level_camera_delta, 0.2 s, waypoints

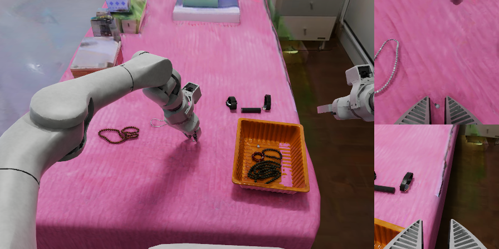R 416 652 749, -9 71 70, 99 -1 13, 36. L 9 778 762, 23 91 35, 84 0 -55, 20. Camera 805, -1 69 73, 100 2 0

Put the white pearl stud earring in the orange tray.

R500500500500500500502 L501505500500500500502
